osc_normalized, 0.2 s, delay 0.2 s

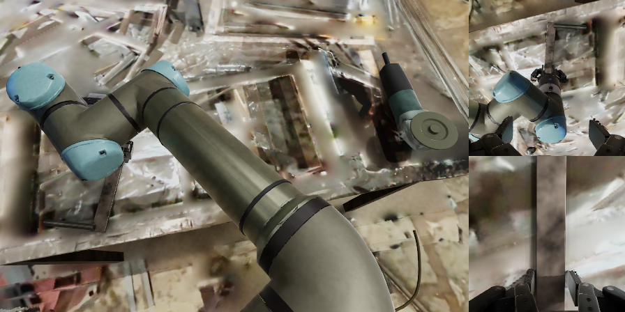R 518 371 14, 1 0 -100, -7 -100 0, 42. L 375 361 420, 48 1 -88, 2 100 2, 88. Camera 282 57 670, 35 2 -93, 3 -100 -1

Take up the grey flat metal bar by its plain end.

[0.001, 0.006, 0.007, 0.000, 0.000, 0.000, 0.05, 0.000, 0.000, 0.000, 0.000, 0.000, 0.000, -1.00]
